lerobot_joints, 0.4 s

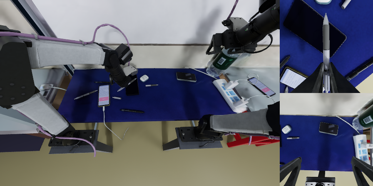R joints -12 75 90 -79 -6 -12, 274 -350 303, 45 2 -90, 3 -100 -1, 90. L joints -41 101 69 -45 3 7, 270 66 88, 14 -19 -97, -74 -67 3, 10. Camera -87 -1 563, 53 -3 -85, -3 -100 1
{"right_j1.pos": -12.0, "right_j2.pos": 74.9, "right_j3.pos": 90.1, "right_j4.pos": -79.5, "right_j5.pos": -6.2, "right_j6.pos": -11.8, "right_grip.pos": 100, "left_j1.pos": -40.8, "left_j2.pos": 100.7, "left_j3.pos": 69.0, "left_j4.pos": -45.1, "left_j5.pos": 3.1, "left_j6.pos": 6.6, "left_grip.pos": 11}

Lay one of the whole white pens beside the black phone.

{"right_j1.pos": -12.0, "right_j2.pos": 74.9, "right_j3.pos": 90.1, "right_j4.pos": -79.5, "right_j5.pos": -6.2, "right_j6.pos": -11.8, "right_grip.pos": 100, "left_j1.pos": -38.4, "left_j2.pos": 105.9, "left_j3.pos": 75.5, "left_j4.pos": -46.1, "left_j5.pos": -3.8, "left_j6.pos": -14.8, "left_grip.pos": 0}
